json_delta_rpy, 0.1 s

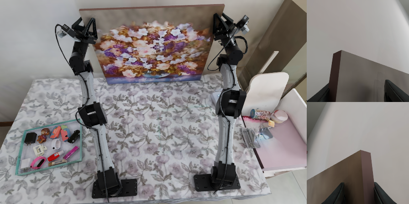R 590 -265 464, 39 51 77, 78 -63 2, 30. L 596 290 472, 44 -47 77, -72 -69 -1, 53. Camera -112 47 861, 56 -2 -83, -6 -100 -2

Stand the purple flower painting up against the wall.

{"right": {"position": {"x": 2.0, "y": 0.2, "z": -2.0}, "rotation": {"roll": 0.0, "pitch": 0.4, "yaw": 0.0}, "grip": 0.26}, "left": {"position": {"x": 1.0, "y": -0.1, "z": -0.3}, "rotation": {"roll": 0.0, "pitch": 0.3, "yaw": 0.0}, "grip": 0.51}}
